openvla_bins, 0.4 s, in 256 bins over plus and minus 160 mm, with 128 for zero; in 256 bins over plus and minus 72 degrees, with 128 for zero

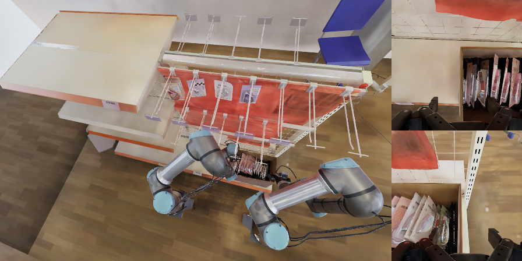R 665 361 1342, 25 -16 96, 96 19 -22, 88. L 299 238 1435, 14 37 92, 97 16 -21, 87. Camera 1763, -12 -40 -91

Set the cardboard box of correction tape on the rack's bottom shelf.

128 128 128 128 128 128 255 128 128 128 128 128 128 255
